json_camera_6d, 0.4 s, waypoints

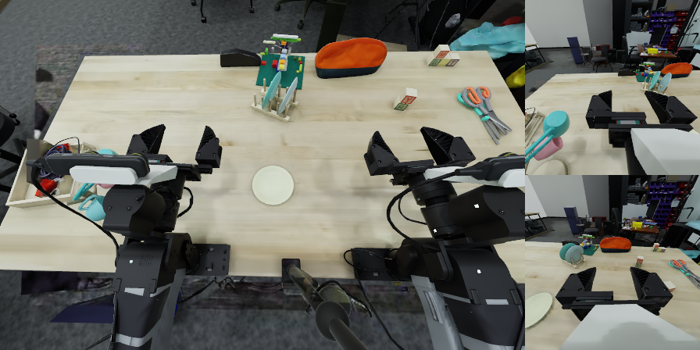R 299 -91 424, -7 -89 45, 100 -9 -2, 93. L -175 -100 438, 4 -91 41, 100 4 -1, 93. Camera 532, -3 -38 -93
{"right": {"position": [0.299, -0.091, 0.424], "rotation": [-0.060, -0.443, -0.894, 0.996, -0.090, -0.023], "gripper": 0.093}, "left": {"position": [-0.175, -0.100, 0.438], "rotation": [0.004, -0.413, -0.911, 0.999, 0.042, -0.015], "gripper": 0.093}}

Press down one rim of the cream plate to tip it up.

{"right": {"position": [0.278, -0.084, 0.435], "rotation": [-0.091, -0.540, -0.837, 0.990, -0.141, -0.016], "gripper": 0.079}, "left": {"position": [-0.160, -0.093, 0.445], "rotation": [0.185, -0.454, -0.872, 0.976, 0.189, 0.108], "gripper": 0.084}}
